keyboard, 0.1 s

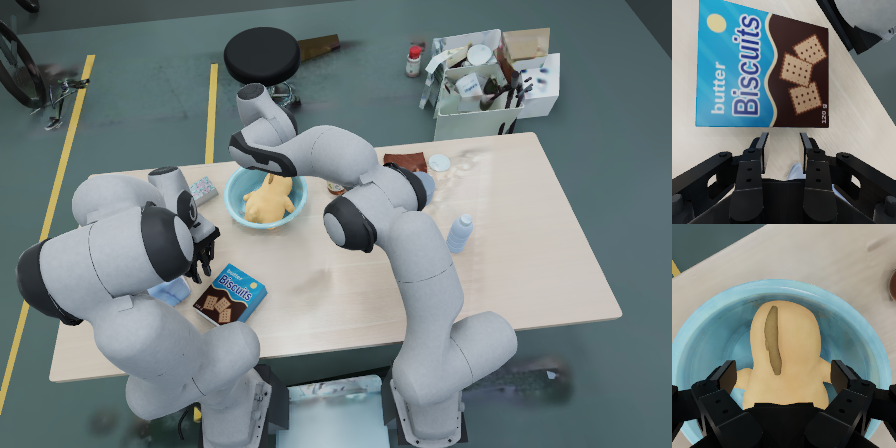R -225 1053 782, 1 100 0, 94 -1 -35, 85. L -403 1077 442, 8 89 -44, -52 -34 -78, 28. Camera 1176, -2 87 49, 100 2 0

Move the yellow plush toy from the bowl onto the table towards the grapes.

R> a1 f10 s1
